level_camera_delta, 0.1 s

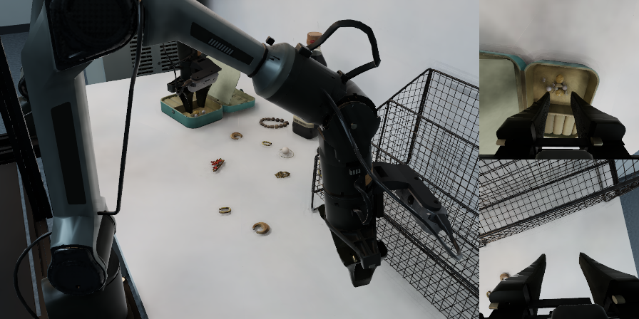R 150 417 417, 18 98 2, 13 0 -99, 59. L -115 474 1020, 2 100 2, -69 3 -73, 35. Camera 507, 0 53 85, 100 0 0

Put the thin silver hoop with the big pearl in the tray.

R500500500500500500501 L498504500499499500499
